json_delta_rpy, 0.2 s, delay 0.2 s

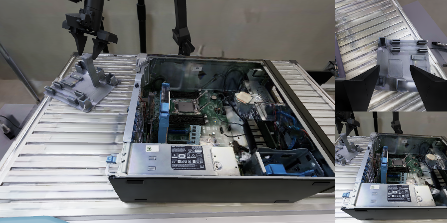R 365 -197 145, 54 10 -84, 18 -98 0, 56. Camera 668 330 471, -57 -34 -75, -56 82 6

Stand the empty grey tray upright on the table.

{"arm": {"position": {"x": -0.6, "y": 0.3, "z": 35.2}}}
